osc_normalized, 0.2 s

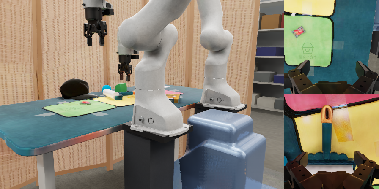R 523 -85 108, -1 1 -100, -97 23 1, 85. L 331 257 316, 0 -3 -100, -100 -3 0, 85. Camera -598 898 288, 69 -70 -18, -71 -70 0

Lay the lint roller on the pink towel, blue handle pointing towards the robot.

[0.016, 0.016, -0.019, 0.000, -0.003, -0.005, -1.00, 0.000, 0.000, 0.000, 0.000, 0.000, 0.000, -1.00]
